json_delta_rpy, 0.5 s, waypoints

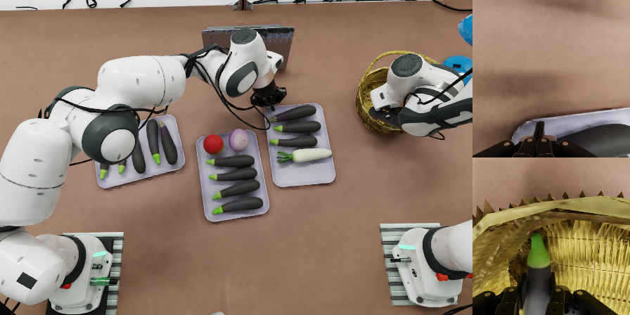R 454 -536 34, 4 -39 -92, 61 74 -29, 29. L 502 -95 27, -9 -31 -95, 10 -95 30, 0. Camera -28 45 1025, 32 0 -95, -2 -100 0

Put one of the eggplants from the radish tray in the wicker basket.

{"right": {"position": {"x": 1.9, "y": -3.2, "z": 2.3}, "rotation": {"roll": 0.1, "pitch": -0.9, "yaw": -0.6}, "grip": 0.00}, "left": {"position": {"x": 8.5, "y": -8.5, "z": -6.8}, "rotation": {"roll": -1.0, "pitch": -1.2, "yaw": 0.0}}}
